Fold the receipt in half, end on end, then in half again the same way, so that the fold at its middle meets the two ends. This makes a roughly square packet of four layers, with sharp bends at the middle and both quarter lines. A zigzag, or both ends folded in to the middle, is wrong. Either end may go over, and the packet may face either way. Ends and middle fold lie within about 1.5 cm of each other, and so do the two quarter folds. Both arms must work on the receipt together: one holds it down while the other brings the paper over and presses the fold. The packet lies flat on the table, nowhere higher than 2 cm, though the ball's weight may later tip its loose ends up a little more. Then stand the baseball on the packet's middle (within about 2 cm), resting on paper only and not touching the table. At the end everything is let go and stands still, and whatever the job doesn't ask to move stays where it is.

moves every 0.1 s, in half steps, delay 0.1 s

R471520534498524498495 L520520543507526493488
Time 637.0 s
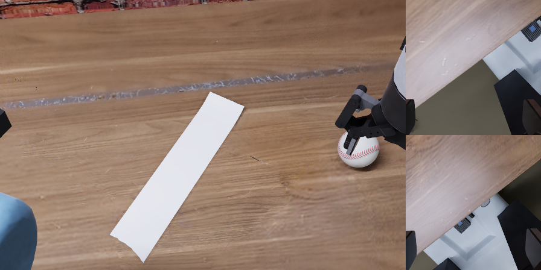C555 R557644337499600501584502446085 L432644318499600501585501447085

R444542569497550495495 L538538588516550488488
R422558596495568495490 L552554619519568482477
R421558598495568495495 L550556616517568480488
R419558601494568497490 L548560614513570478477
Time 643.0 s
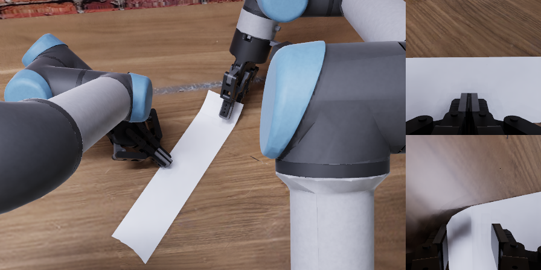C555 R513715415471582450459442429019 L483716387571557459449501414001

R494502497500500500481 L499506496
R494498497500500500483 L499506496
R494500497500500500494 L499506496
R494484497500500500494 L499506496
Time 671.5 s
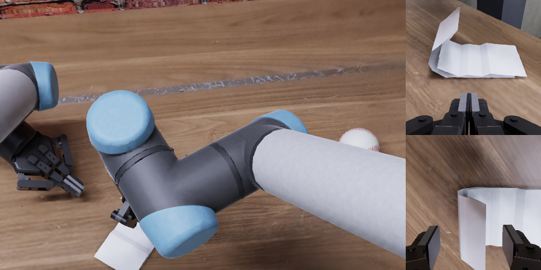C555 R479696354503598518449517416050 L445709368577542452447500415001

R498496500
R498496500
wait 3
R498518500523498491492 L527504494503498505499
R496538497545496482492 L552508487505498509499
R502550502554498475478 L574510478506500511499
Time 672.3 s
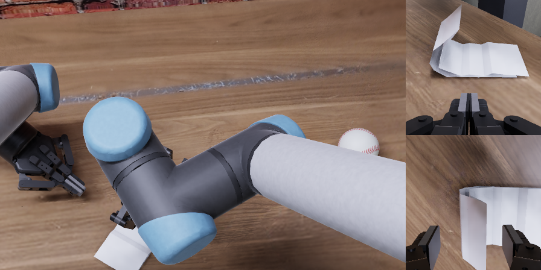C555 R478698354508595531451531418042 L449710367576545454448500414001

R507546509546500474485 L574510474506502511499
R509532509529500482469 L577512469508500513499
R506522503518500488482 L578516465508500515499
R504512499505500495473 L561514472505500509499
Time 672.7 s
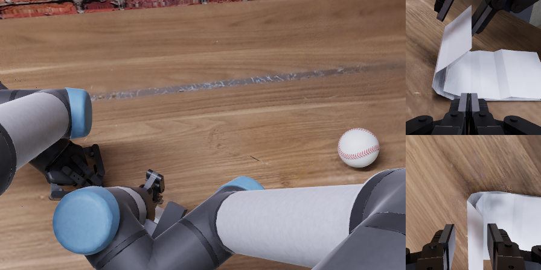C555 R479704356518584551456553428016 L462713362572553456448500415001

R502510498503500496484 L544510478
R502504498496500501490 L520506491
R502502500493500503500 L509506493
R509496509460500523500 L502504498
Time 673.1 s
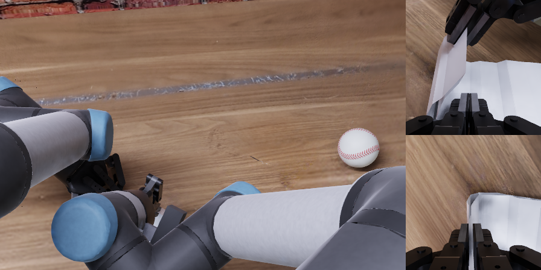C555 R479705356519584551456554428003 L468715360572554456448500415001

R513490522431500541500 L503504496
R521486535405500559496 L503504496
R524492542398500564496 L501504496
R529506551402500563496 L502504498
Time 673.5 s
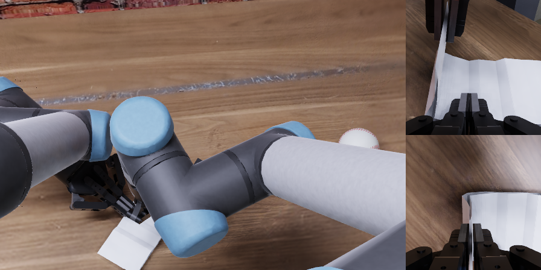C555 R482704359494599509448505414003 L468715360572554456448500415001

R531518553407502557496 L502504498
R528536546422500547496 L502502500
R526544542433500541496 L502502502
R518548531455500530496
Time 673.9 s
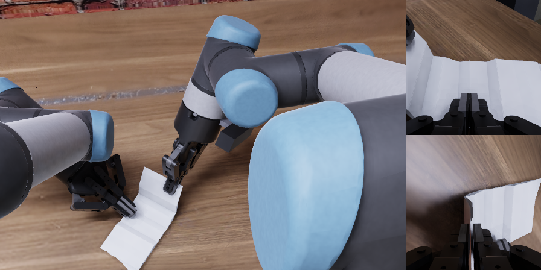C555 R487708368459578452460438433003 L468715360572554456448500415001

R516546527467502519496
R508532513484500510496 L502502502
R507522509493500503496 L502504502
R504508503 L502508502
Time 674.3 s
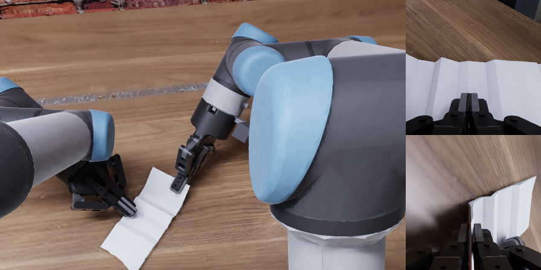C555 R489714371453567442466426443003 L468715360572554456448500415001

R504506503 L502510500
R502504502 L502508500
R502504502 L500506500
R502504502 L500504500
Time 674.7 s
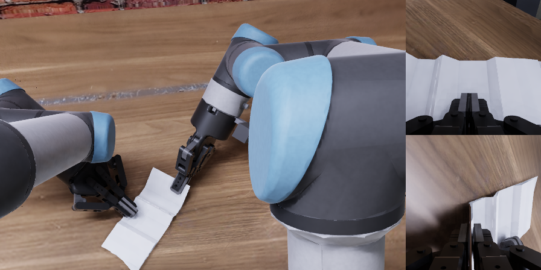C555 R489714372453567442465426443003 L468716361572554456448500415001

L500504498
L500504498
L498504498
L498504498
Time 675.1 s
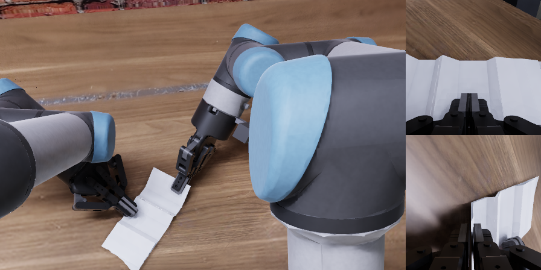C555 R489715372453567442465426443003 L468716361572554456448500415001

L498504498
L498504498
L498506498
L498506498
L498504498
L498504498
L498504498
L498504498
L498504498
R500486500 L498504498
R500472500 L498504498
R495456493507500497496 L498504498
R490450484515500492496 L498506498
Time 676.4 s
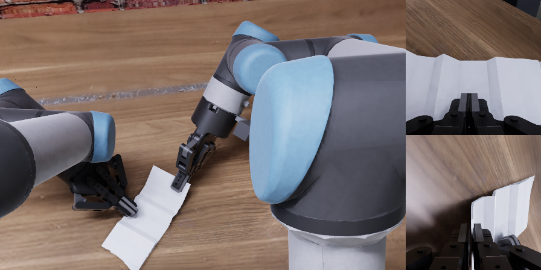C555 R489711372453567442465426443003 L468716361572554456448500415001

R482448471538500477496 L498506498
R477450462557500466496 L498504498
R470458453575500454496 L498504498
R469464449582500451496 L498504498
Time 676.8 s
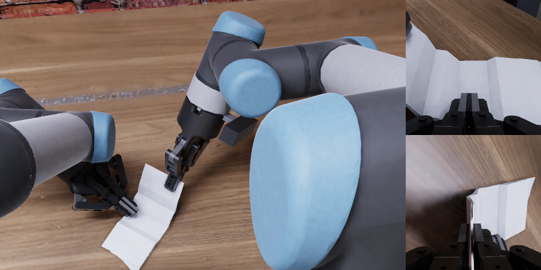C555 R486703366468589467454455424003 L468716361572554456448500415001

R469476449575500454496 L498504498
R473484452568500461496 L498506498
R482492469538500477496 L498506498
R490494484518500490496 L498504498
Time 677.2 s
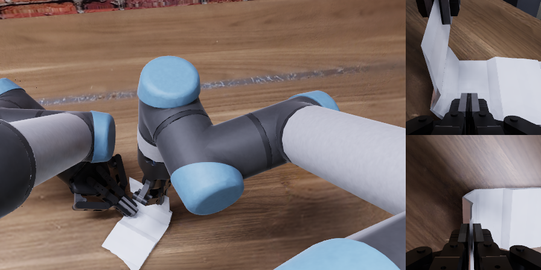C555 R481701358493599508448503414003 L468716361572554456448500415001

R498496498 L498504498
L498504498
R498496498 L498504498
R498496498 L498506498
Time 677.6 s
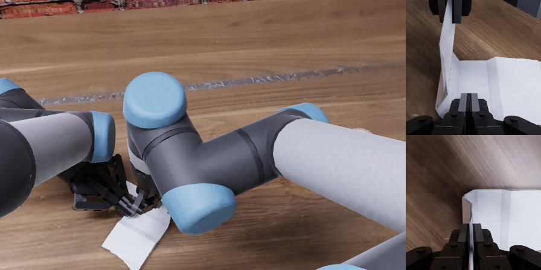C555 R481700358493599508448504414003 L468716361572554456448500415001

L498506498
L498504498
L498504498
L498506498
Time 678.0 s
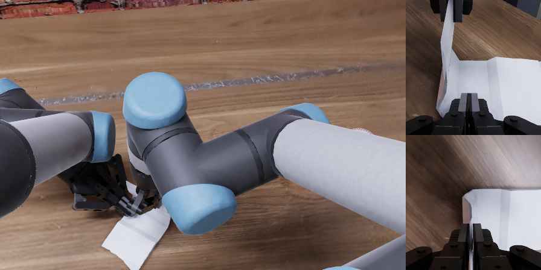C555 R481700358493599508448504415003 L468716361572554456448500415001

L498506498
L498506498
L498506498
L498506498
L499506496
L499506496
L498506498
L498506498
L499506496
L499506496
L499506496
R498500498505500497496 L483496504
R497500495509500493496 L470488512
R494502489522500487496 L436484525498500498499
R492506483531500480496 L413488532497500495499
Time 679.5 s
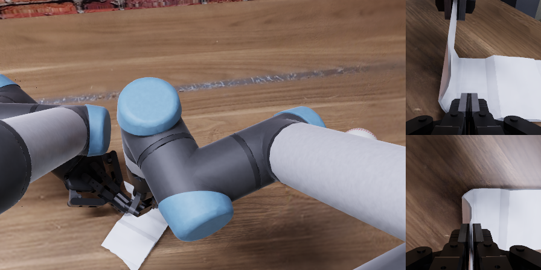C555 R480700357496599515449511415003 L464714363572553456448500415001

R488512474546500472496 L405486527495500491499
R484516467554502465496 L417484516494500489499
R481526461558502462496 L432480506492500487499
R480534457558502462496 L439478503490500484499
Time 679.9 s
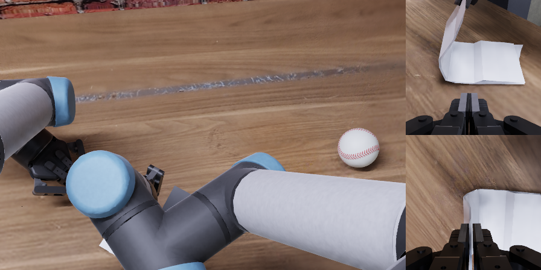C555 R476701352514588546454547425003 L449711367576547454448500414001

R483538461538500473496 L462486501493502491499
R488538468518500486496 L482496499
R498526486
R501518494
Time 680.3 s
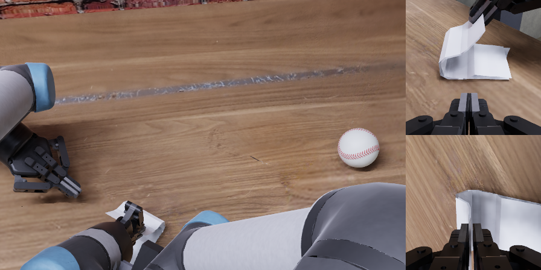C555 R473706346523576560460564434003 L444709367577542452447500415001

R506510499
R506510499
R506510501
R504508501
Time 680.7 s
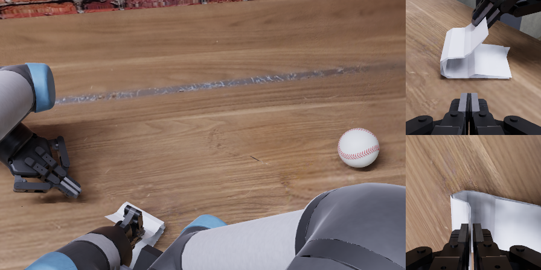C555 R473706346523576560460564434003 L444709367577542452447499415001

R504506501
hold
hold
hold
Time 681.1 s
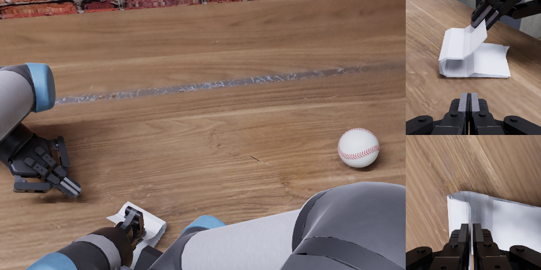C555 R473707346524576560460564434003 L444709367577542452447499415001

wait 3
L540486490505500507499
L580472477508500513499
L616470468512500518499
L621480471512498518499
L588496476508500511499
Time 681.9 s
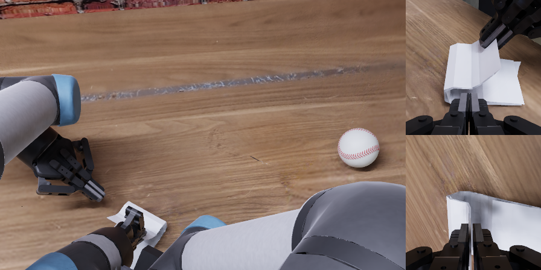C555 R473707346524576560460564434003 L461706362573552455448499415001

L553506483505500505499
L517510492
L511512495
R497504495 L501508494
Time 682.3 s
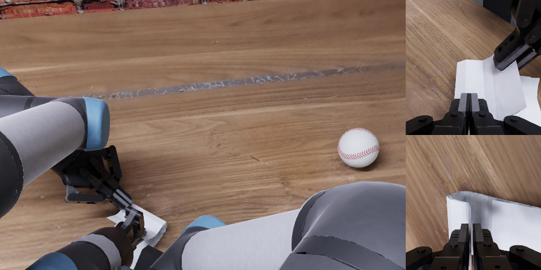C555 R474707346524576560460564434003 L467708360571555456448500415001

R493506491 L497510490
R490512486 L496510485
R490512484 L494512485
R488514484 L494514485
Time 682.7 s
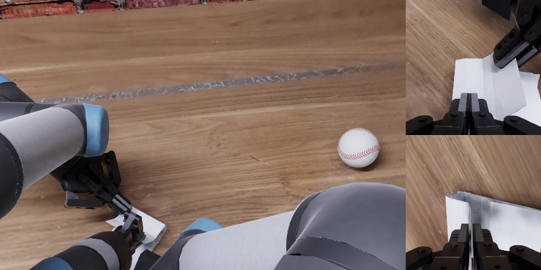C555 R473709344524576560460564434003 L466711358571555456448500415001

R490514486 L494514487
R492514489 L495512491
R491512493 L495512493
R493506495 L497508495
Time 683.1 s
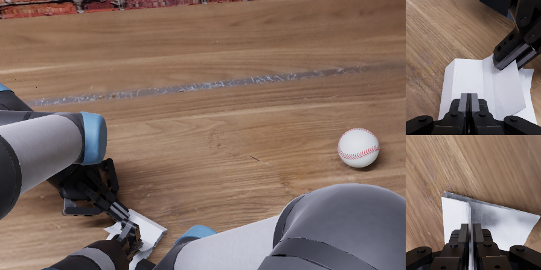C555 R472711342524576560460564434003 L465713356571555456448500415001

R494502497 L499504496
R496498497
R496498497
hold
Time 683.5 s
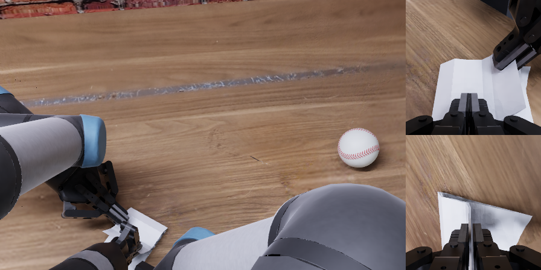C555 R471712342524576560460564434003 L465713356571555456448500415001

hold
hold
hold
R498500498500500500514 L500502500
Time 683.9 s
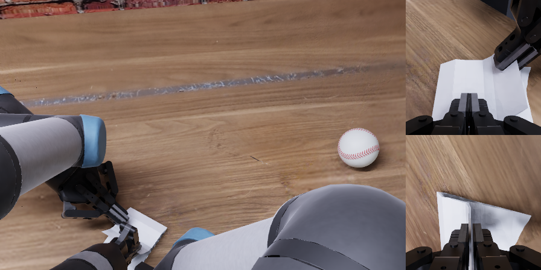C555 R471712342524576560460564434003 L465714356571555456448500415001

R497500495
R495490491498500502518 L498504498
R494480489493500503507 L498506498
R492468487488498512516 L498508498
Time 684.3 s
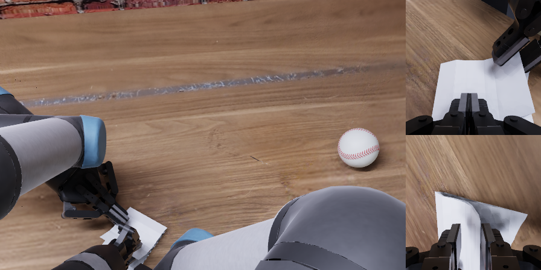C555 R470710340523577559460563433021 L465714355571555456448500415001

R492464487483496518512 L498508498
R507466509481494521518 L498508498
R524472532481494521507 L500508500
R547494567482498516506 L500506500
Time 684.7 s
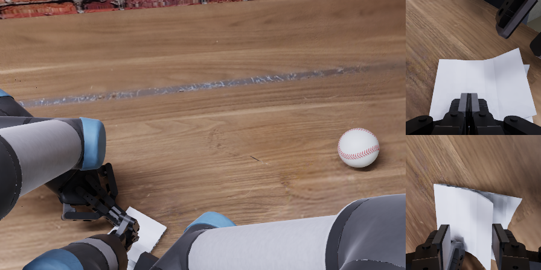C555 R471705341512586550455550426040 L465715355571555456448500415001

R558512585482500510500 L500506500
R560534589488504498500 L500506500
R551544580491504495500 L500504500
R531544551495504493500 L500504500
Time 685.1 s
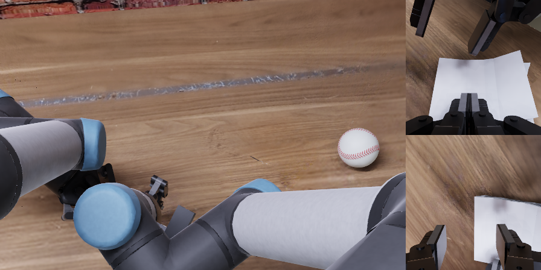C555 R480709356510590543453543423040 L465715355571555456448500415001

R518536529497502495500 L500504500
R505526509 L500504500
R505520507 L500504500
R503512505 L500504500
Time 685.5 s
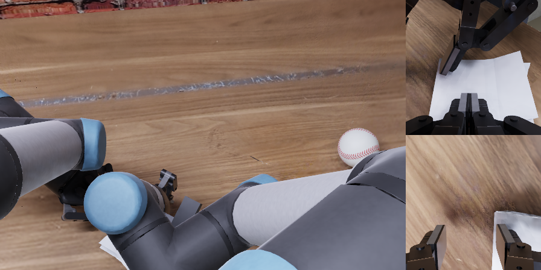C555 R482714359512590542453543422040 L465715355571555456448501415001

R504506503 L500504498
R502504500 L500504498
R502504500 L500504498
R504504503 L500504500
R504504503 L498504500
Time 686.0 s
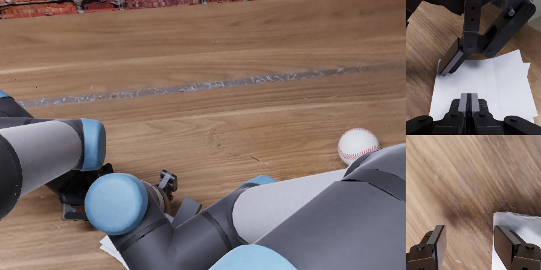C555 R482714359512590542453543423040 L465715355572555456448501415001

R502502500 L498504498
L498504498
L500504498
L500504498
L500504498
L498504498
L498504498
R500496500 L497490493
R500492500502500502500 L493476491
R500492500 L482470469
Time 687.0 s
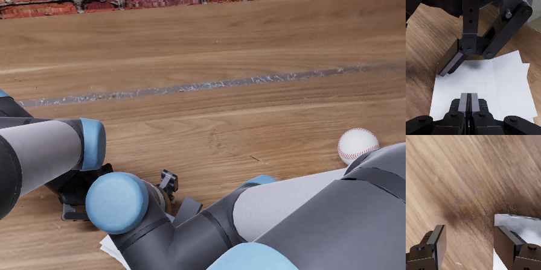C555 R482714359512590542453542422040 L464713355571555456448500415001

R500492500501498504500 L470474453
R500496500 L474498456
R500496500501498504500 L482518473
L493528491
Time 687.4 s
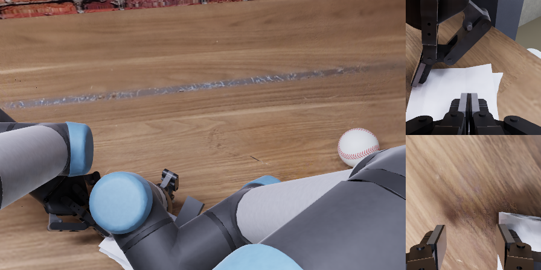C555 R482713359510590542453542422040 L460712348571555456447500415001

L497522495
L500514500
L500510500
L500506500
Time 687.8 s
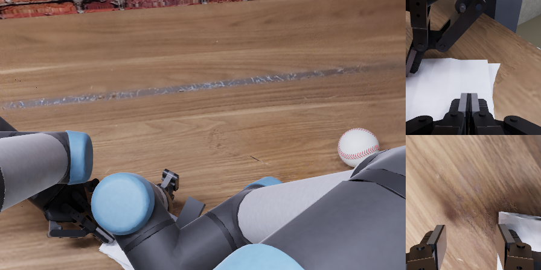C555 R482713359510590543453542422040 L460715347571555456448500415001

L500506500
L500504500
L500504500
L500504500
L500504500
L500504500
L500504500
L500504500
L500504500
L500504500
L500504500
L500504500
R508482501498500500506 L496482501
R516466502498500502506 L494462501
R535452511492500503515 L465458531497500495499
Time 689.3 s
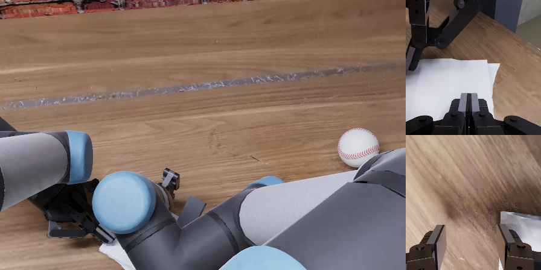C555 R484710360509590542453541422046 L459712347571554456448500415001

R550452519489502505510 L437468562494500489499
R577454529483502504521 L419480583492500487499
R590458533481502505512 L426486578494500489499
R606468537477502505519 L437492574495500493499
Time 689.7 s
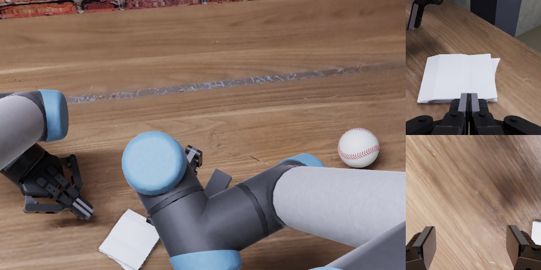C555 R496702364507594534451533419064 L448707359575548454447500415001

R608474538477502505510 L441494570497500495499
R613482543479502503511 L463498543
R613488547481502503500 L483500518
R618492549481502505506
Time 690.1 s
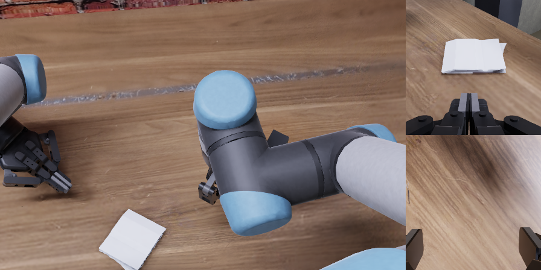C555 R516699371505598520449520416078 L440707368576546453447500415001

R622492550481502505500
R626492551481500505500
R626494551481500503500
R624496548483500504500
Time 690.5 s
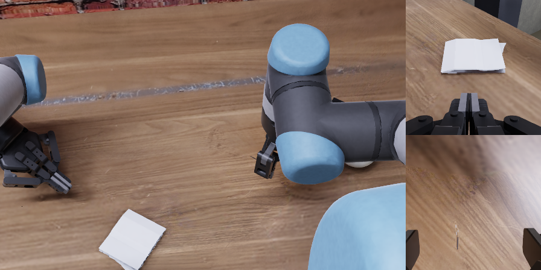C555 R539698380502600508448508415080 L440707368576546453447500415001

R623498546485500504500
R617498543490500503500
R611500542492500503500
R601512539
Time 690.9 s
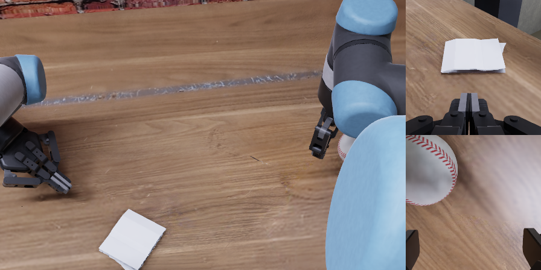C555 R560697387500600501448501414080 L440707368576545453447499415001

R594526538
R557524524
R525512512
hold
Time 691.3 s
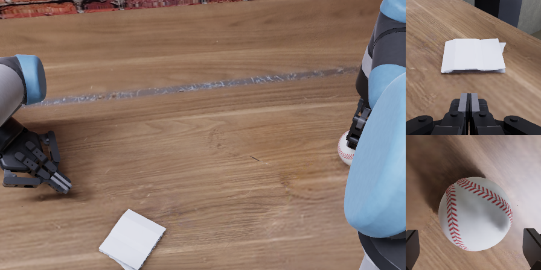C555 R572700392500600500448500415080 L440707368576545453447499415001

hold
R503510494
R506520485
R506540485
R503552492
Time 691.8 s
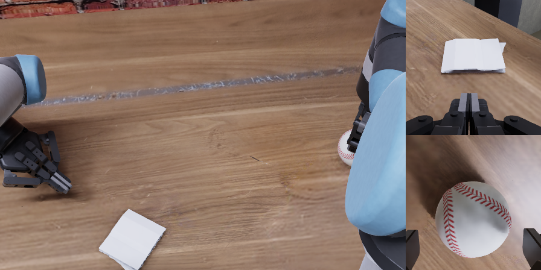C555 R573703390500600500448500414080 L440707368576545453447499415001

R500556500
R500552500
R500534498
R498518498
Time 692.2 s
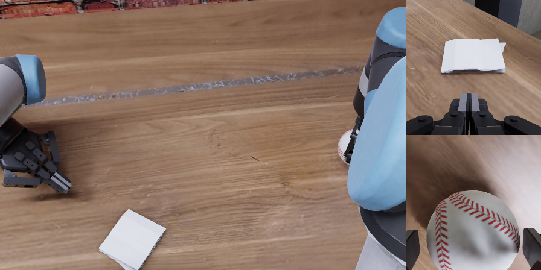C555 R573712390500600500448500414080 L440707368576545453447499415001

R498504498
R498504498
R498504498
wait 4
R500500498500500500477
R500498498500500500477
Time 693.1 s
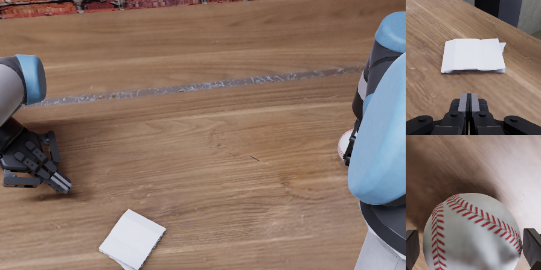C555 R573712390500600500448500415079 L440707368576545453447499415001

R500496500500500500478
R500488500500500500487
R496472499500500500487
R492452497500500498487
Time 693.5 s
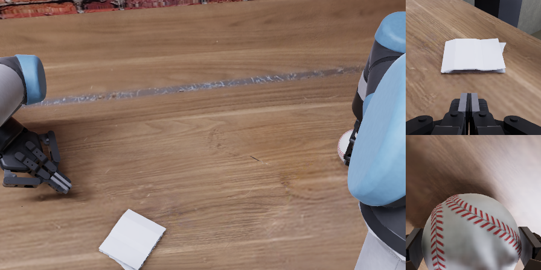C555 R573711389499600499448499414071 L440707368576545453447499415001

R461436488
R432430478
R400448465
R389472458
